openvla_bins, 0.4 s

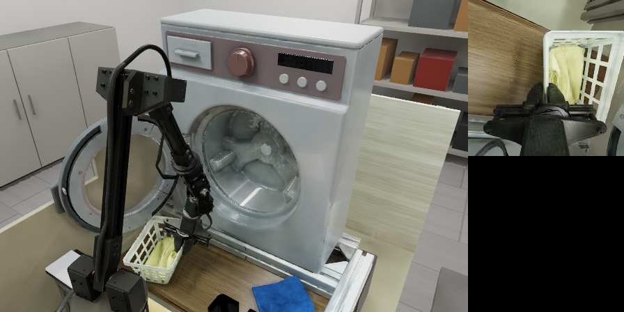R -105 187 762, -25 81 53, -94 -33 6, 7. Camera 599, 0 -87 -50

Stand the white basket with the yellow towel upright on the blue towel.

144 129 107 128 127 128 0
